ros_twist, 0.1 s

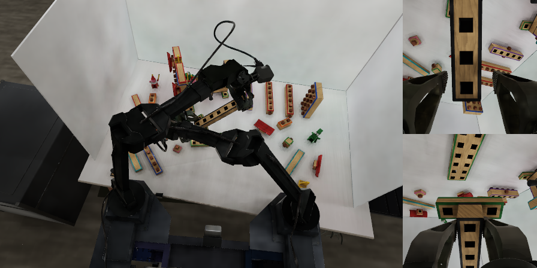R 302 67 205, 39 -66 -65, 91 39 15, 31. L 353 -78 304, 24 -23 -94, 91 38 14, 55. Camera -197 31 996, 50 3 -87, 7 -100 1

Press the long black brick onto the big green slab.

right_twist: {linear: {x: 0.000, y: 0.000, z: 0.000}, angular: {x: 0.00, y: 0.00, z: 0.00}}
right_gripper: {position: 0.000}
left_twist: {linear: {x: 0.004, y: 0.003, z: -0.009}, angular: {x: 0.00, y: 0.00, z: 0.00}}
left_gripper: {position: 0.055}
